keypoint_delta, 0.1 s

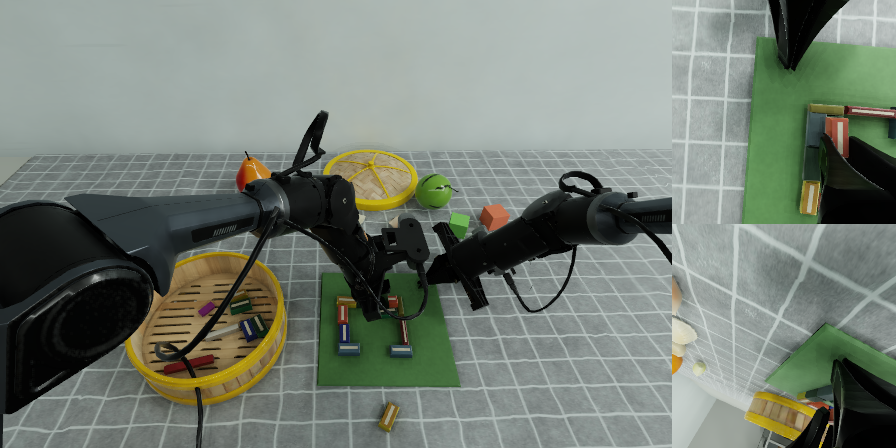R 153 488 380, -60 79 9, 31 34 -89, 0. L 69 465 333, 36 93 4, 6 2 -100, 15. Camera 507, 0 68 73, 100 0 0

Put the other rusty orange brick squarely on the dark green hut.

R500501500501502498502502498 L502507497494502503495503492
